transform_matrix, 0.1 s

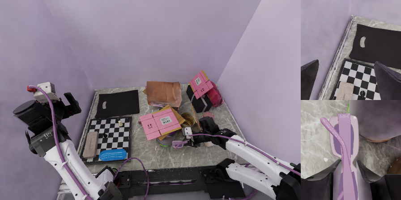R 168 -125 84, 9 77 -63, 99 -3 10, 24. L 269 460 386, 93 28 -26, 29 -96 0, 88. Camera -82 72 826, 63 -1 -78, -5 -100 -3
right matrix: -0.052 0.995 0.087 0.168 0.633 -0.034 0.773 -0.125 0.772 0.095 -0.628 0.084; gripper: 0.024
left matrix: 0.248 0.287 0.925 0.269 0.076 -0.958 0.277 0.460 0.966 0.002 -0.260 0.386; gripper: 0.088

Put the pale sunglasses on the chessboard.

right matrix: -0.033 0.997 0.071 0.163 0.640 -0.034 0.768 -0.128 0.768 0.071 -0.637 0.135; gripper: 0.018
left matrix: 0.250 0.287 0.925 0.269 0.078 -0.958 0.276 0.460 0.965 0.003 -0.262 0.386
